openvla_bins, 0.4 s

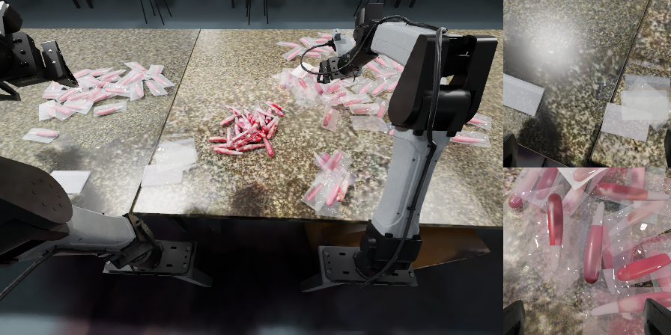R 268 -311 713, -18 -4 98, 95 -25 17, 78. L -389 -150 387, -16 9 98, 93 -31 18, 98. Camera 548, -2 -55 -83

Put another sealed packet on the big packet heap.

112 188 79 140 160 177 202 128 128 128 128 128 128 255
